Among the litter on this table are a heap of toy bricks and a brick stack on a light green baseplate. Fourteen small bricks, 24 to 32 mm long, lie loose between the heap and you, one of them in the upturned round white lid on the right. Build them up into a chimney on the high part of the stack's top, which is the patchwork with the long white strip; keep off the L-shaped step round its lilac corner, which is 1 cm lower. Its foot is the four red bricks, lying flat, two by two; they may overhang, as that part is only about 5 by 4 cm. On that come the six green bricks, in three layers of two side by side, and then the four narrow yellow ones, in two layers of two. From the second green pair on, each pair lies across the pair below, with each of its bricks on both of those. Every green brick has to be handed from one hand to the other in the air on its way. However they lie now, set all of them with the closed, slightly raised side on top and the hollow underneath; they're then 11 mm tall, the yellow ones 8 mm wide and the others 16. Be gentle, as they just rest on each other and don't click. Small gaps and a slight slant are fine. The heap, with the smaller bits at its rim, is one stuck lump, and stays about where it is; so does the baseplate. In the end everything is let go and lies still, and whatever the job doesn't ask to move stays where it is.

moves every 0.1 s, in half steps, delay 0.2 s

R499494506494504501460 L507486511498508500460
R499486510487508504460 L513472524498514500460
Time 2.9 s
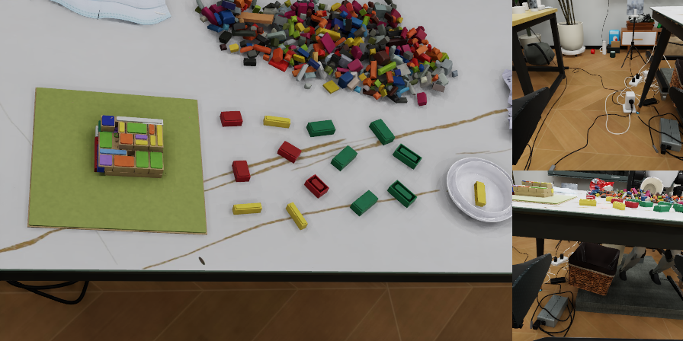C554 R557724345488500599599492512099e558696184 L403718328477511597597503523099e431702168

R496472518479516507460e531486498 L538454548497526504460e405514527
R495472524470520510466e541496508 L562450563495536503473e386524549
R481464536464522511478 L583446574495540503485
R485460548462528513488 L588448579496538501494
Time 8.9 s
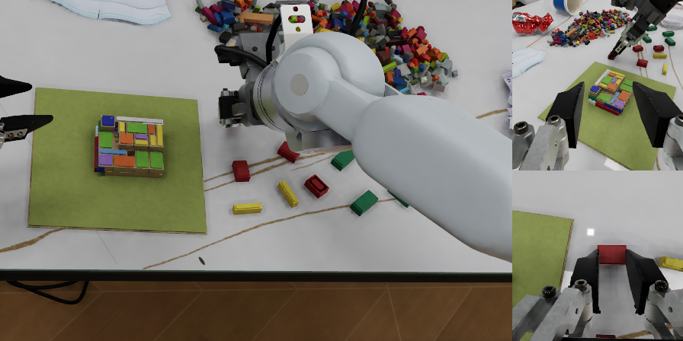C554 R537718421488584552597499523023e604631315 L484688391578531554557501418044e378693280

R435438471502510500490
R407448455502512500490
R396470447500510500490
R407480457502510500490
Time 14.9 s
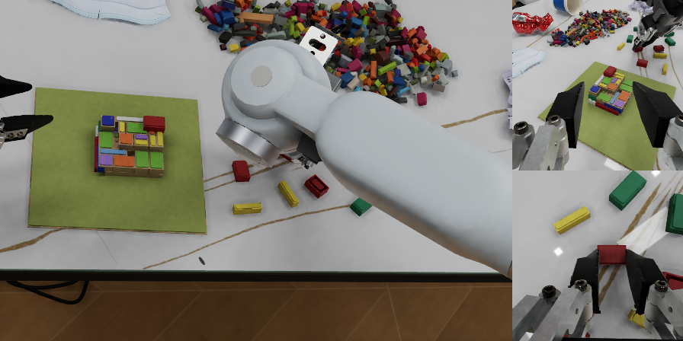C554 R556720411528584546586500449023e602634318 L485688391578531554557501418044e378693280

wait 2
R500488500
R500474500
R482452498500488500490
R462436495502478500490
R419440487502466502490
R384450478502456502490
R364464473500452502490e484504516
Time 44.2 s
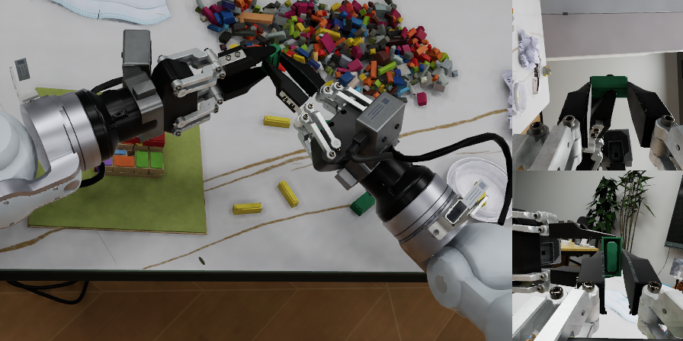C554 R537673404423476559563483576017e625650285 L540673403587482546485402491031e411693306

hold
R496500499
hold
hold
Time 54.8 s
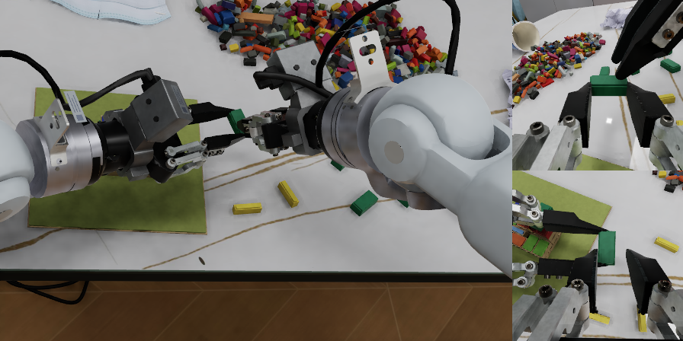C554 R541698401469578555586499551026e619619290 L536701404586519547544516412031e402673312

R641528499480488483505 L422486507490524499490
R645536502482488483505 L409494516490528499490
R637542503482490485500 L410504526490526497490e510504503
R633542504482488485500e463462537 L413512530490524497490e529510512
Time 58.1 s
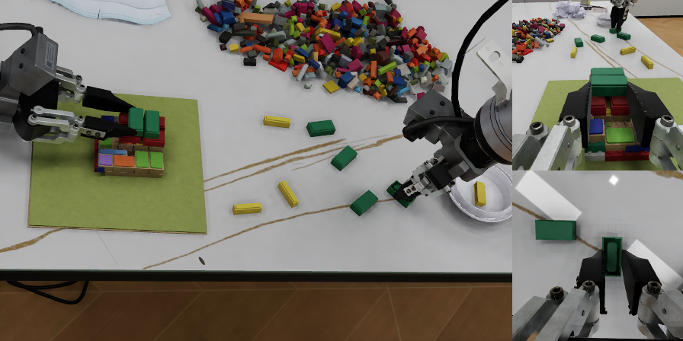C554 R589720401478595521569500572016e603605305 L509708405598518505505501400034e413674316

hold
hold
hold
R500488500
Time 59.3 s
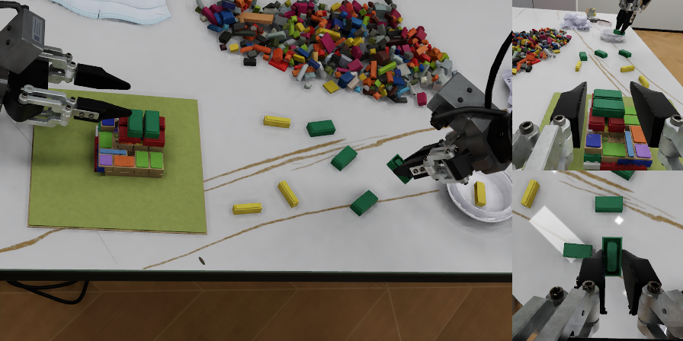C554 R582706402453581534562502579016e613610293 L507695406599509512513486402040e405674312

R428436508532486543490e539562467 L545442470453482463505
R424436508530484543490e529562480 L549448468453482463500
R423440505530484543490 L551448469453480463500
R424442508531486541490 L553454467453482463500
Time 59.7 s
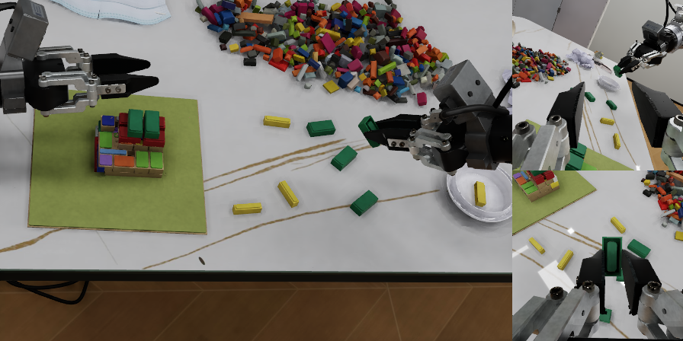C554 R567693403427553543552501586016e621620287 L513683404595490528519448417044e398684305

R426446506531486541490 L555454465455482463500e520580456
R429452502531484541490 L554460471453480463500e534584458
R433458503529484538490 L555460469453480461500
R439466502527484536490 L550468475455480463500
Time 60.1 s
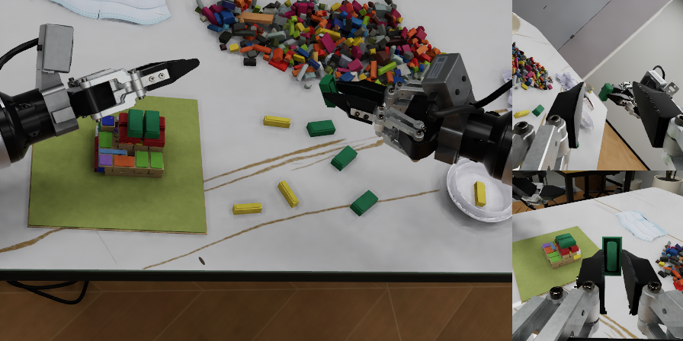C554 R552680404411518543543495590016e621629291 L523676401585480549514418444044e401697297

R443470500527486536490e478558554 L549476479455480463500
R458484500522490531490e482564540 L542490486460484468500
R468486500519492527490 L534500491465486473500
R476492499514494518490 L518514502476488483500
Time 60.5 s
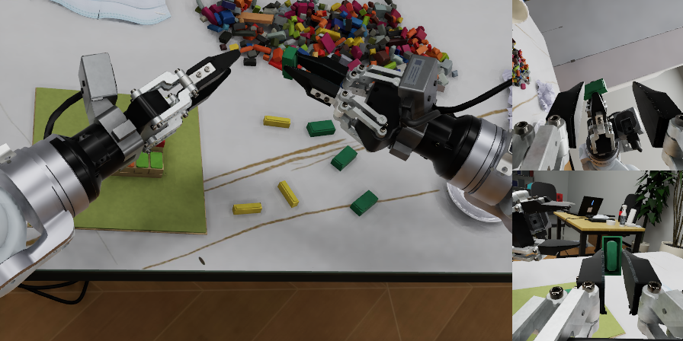C554 R541674404407487534536488592016e616637301 L532671398571480568497403474044e411709292

R482500496509496511490 L516520502486494488500
R494500497505498505490e502530498 L505518505491498495500e499496504
R500496500 L500512502e489490509
R501492504
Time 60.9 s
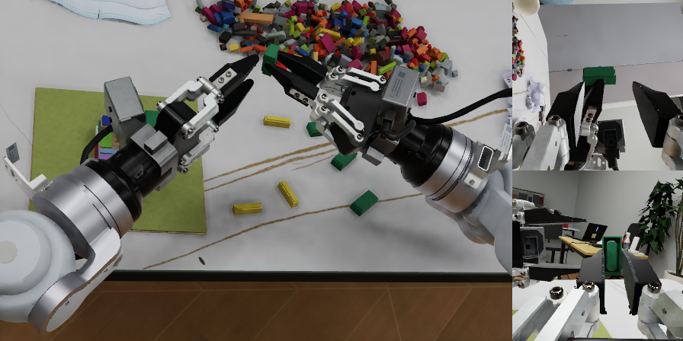C554 R537674403407477530534484593016e614644305 L535674399565483574488402487044e418713290

hold
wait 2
L509500509
L518498519
L521496521
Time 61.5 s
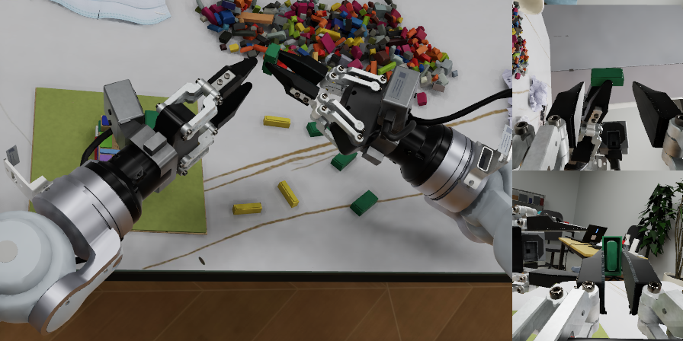C554 R537673403408476530534483593016e615645305 L535674399565483574489401487044e418712292

Re508520489 L518498519e504476527
Re508524487 L512500514e492474525
R504496501 L507500511
L501504506500500500477
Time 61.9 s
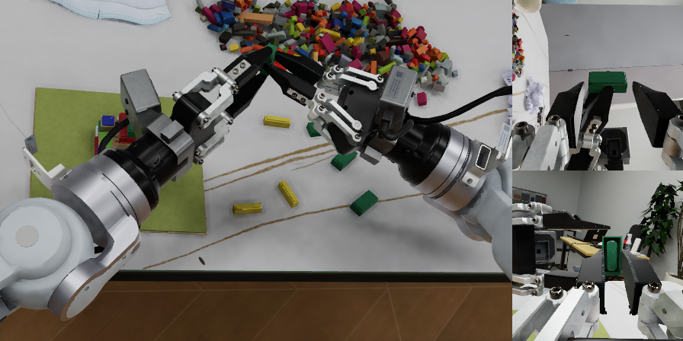C554 R537673403408476529534484593016e615647304 L539673403565482574488402487044e420709295

L499502504500500498477
L502502500500500500484
L502504500500500500491e495494505
L502504500500500500491
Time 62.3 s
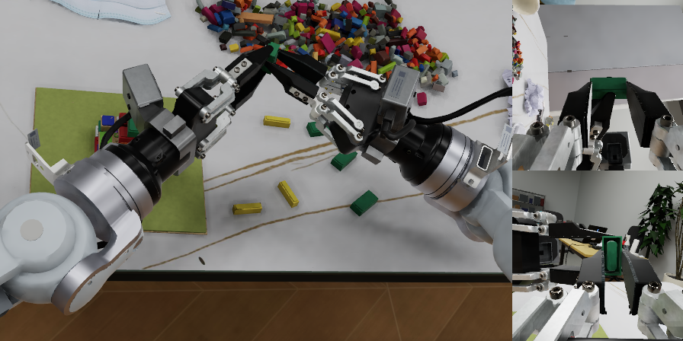C554 R537673403408476529534483593016e615648303 L539673404565482574488402486031e419708297

L502504500500500500491
hold
hold
R500500500500500500514
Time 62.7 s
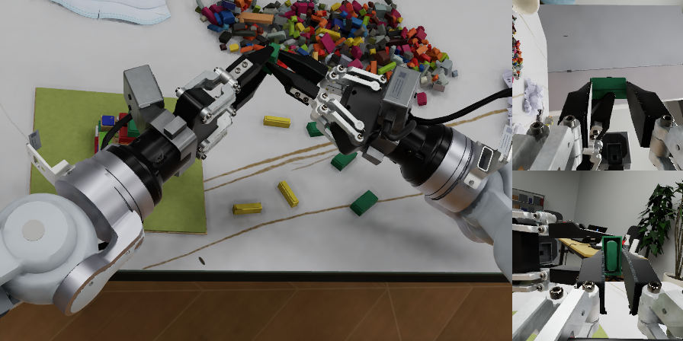C554 R537673403408476530534483593016e616648303 L539673404565482574488402486031e419707297

R500500500500500500511
R500500500500500500509
hold
hold
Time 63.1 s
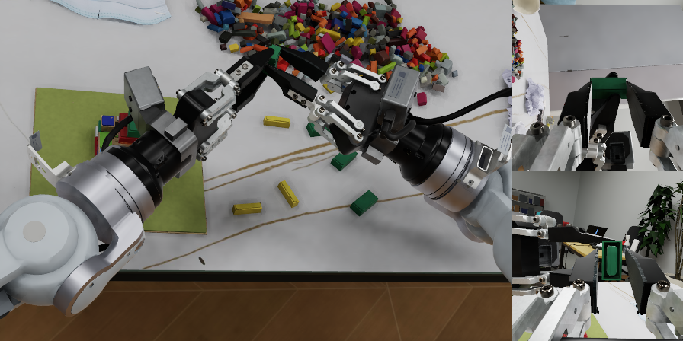C554 R537673403408476530534483593026e616648303 L539674404565482574488402486031e419707297

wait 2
R504502501
R506502499
R517506494e508520487
R527508492e511526481 Le484480514
R537504493490512501500 L493496493501500506490e472472516
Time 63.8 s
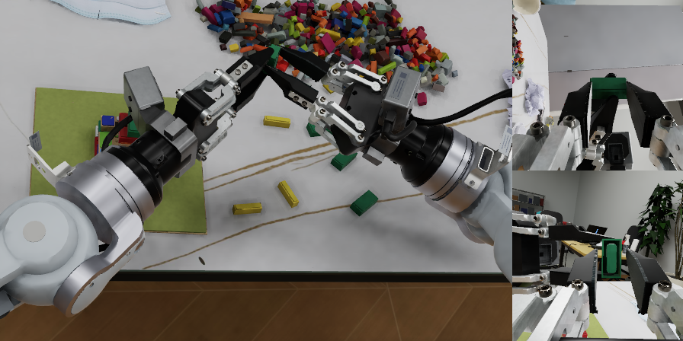C554 R538673403407476529534484593026e617648301 L539674404565482574488402486031e418707298

R537500497482520498500 L484494488502498512490
R533504494470530496500 L480496485503496521490
R525512495462538495500 L482500483504494529490
R521516493462540497505 L477502489505492537490
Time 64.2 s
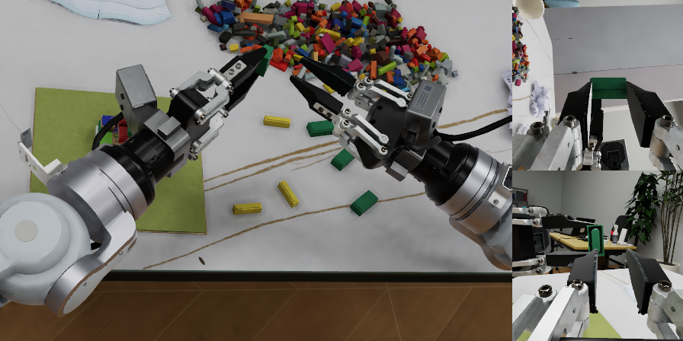C554 R547676404413484546548495588026e623648289 L536674402565487575497401486031e413702300

R515518494462538497505 L477508491506492543490
R513522496460538497500 L472512496508492546490
R516522498462540495500 L470518498508490546490
R514522502462540495500 L469524502506490545490
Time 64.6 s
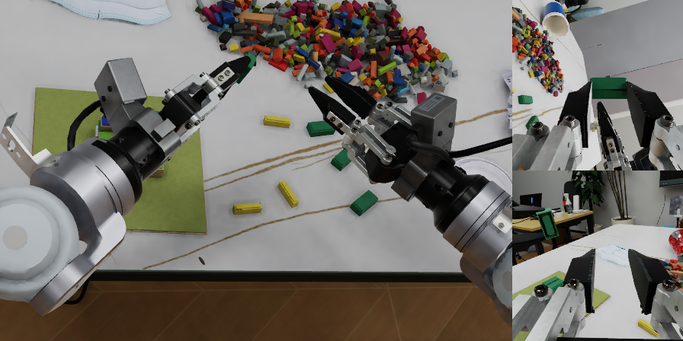C554 R555683405432506573573517566030e629645271 L531677402561503579528406483031e406692304

R512522504462540497500 L473524502506492545490
R511524506462540495500 L471526506506492545490
R513528506462540495500 L471530506506490547490
R511526508462540495500 L471532508506490547490
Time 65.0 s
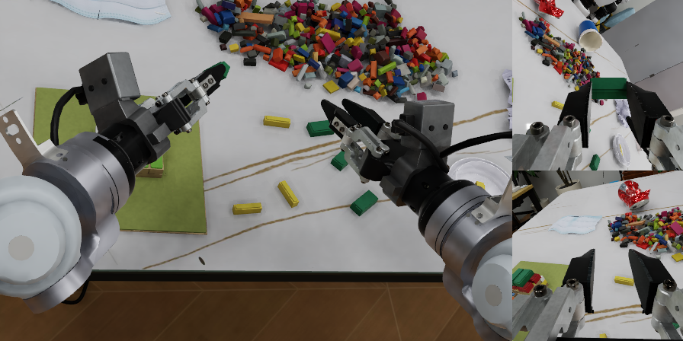C554 R561692407460533585591528532030e630645265 L524682403551519584558421482031e403679310

R511528510463538493500 L475530507506492547490
R513526512463538493500 L472532510506490547490
R516528512463540493500 L472534512506490547490
R520528517463542493500e465508604 L474534513506490547490e532472519
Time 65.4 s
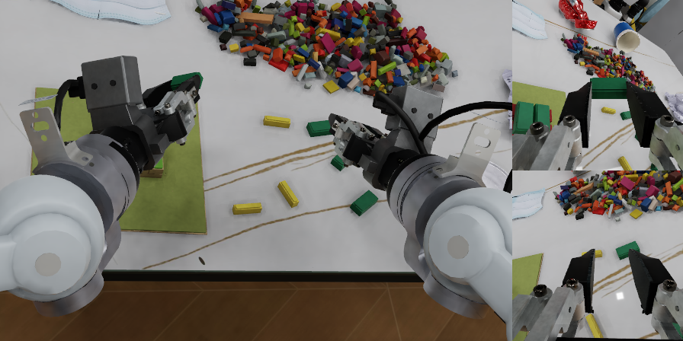C554 R566700408488560579596528494030e628645276 L518688405535530589583446485031e406669314

R520528517463544493500e455514609 L472534514506490547490e536480517
R518532517462544495500 L478534511504490543490
R518528517462542495500 L478530511505490539490
R520524517468538496500 L484524510506492533490
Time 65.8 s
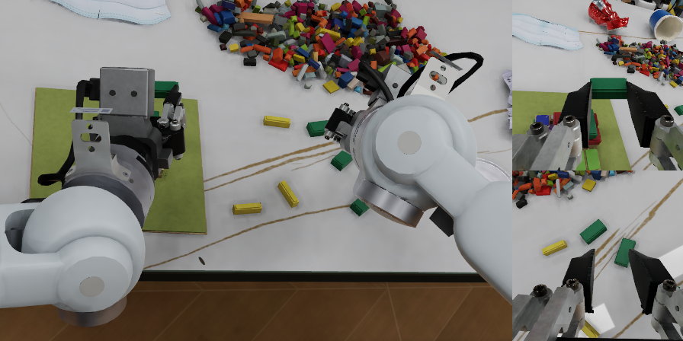C554 R569708409514580558590515458030e619644296 L513695407518535592597477490031e413663318

R518516517474532496500 L487522508504494529490
R514512512480524497500 L489518505501496520490
R511510512488516498500 L491516505500496512490e512510502
R507504507496510499500 L493510505499498506490e504512499
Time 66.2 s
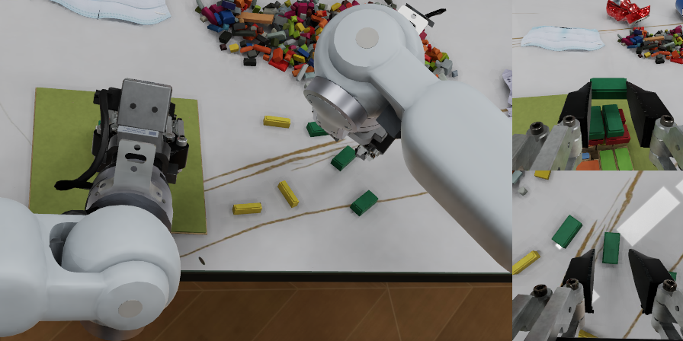C554 R572713411527590536579501438030e609644311 L512699407507535593600497493031e419660321

R506502503 L498510500
L496504501
L496504501
L496504499
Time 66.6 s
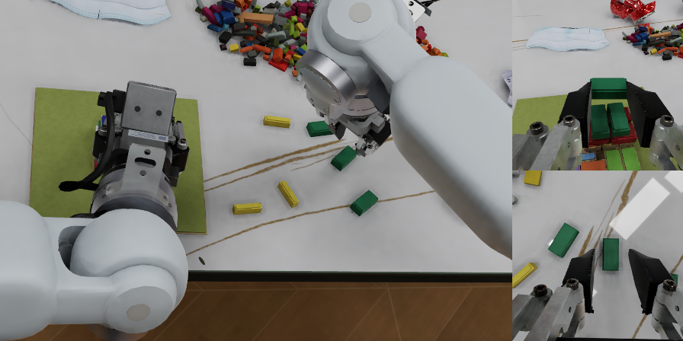C554 R573713411528590533576500435030e606644314 L511699408505535594600500494031e420661321

L496504499
hold
hold
hold
hold
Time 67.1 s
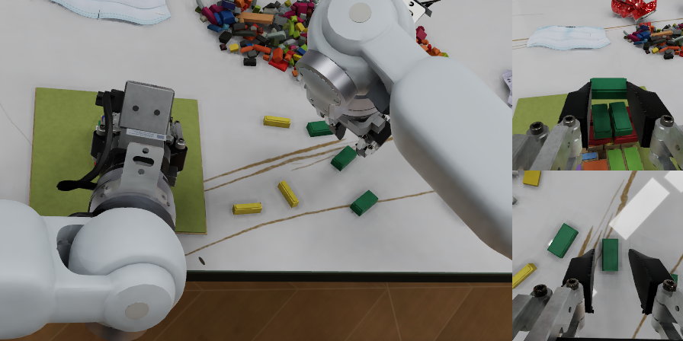C554 R573714411528590533576500435030e606644315 L511700408505535593600500494031e420662321

hold
R502512502 L502516500500500500507
R505524507 L504530499
R505530505 L502530498500498502500
R506528503 L502516500
R504518503 L500504502e503520496
R502514502 Le499522496
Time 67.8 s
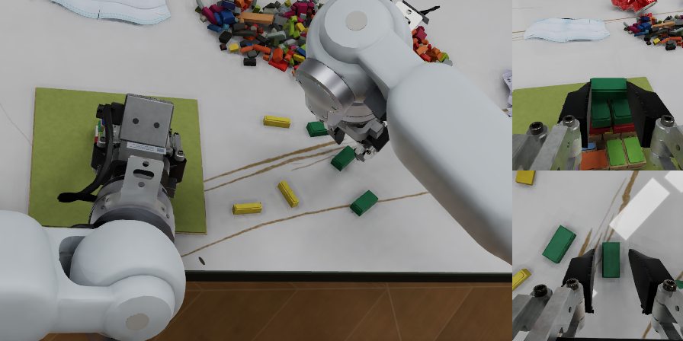C554 R574718413528590533576500435030e606645315 L511704408505536593600500495031e421664321

R500506502500500500478 L498504500
R500504500498500500478
R500502500500500500485
R500502500500500500494
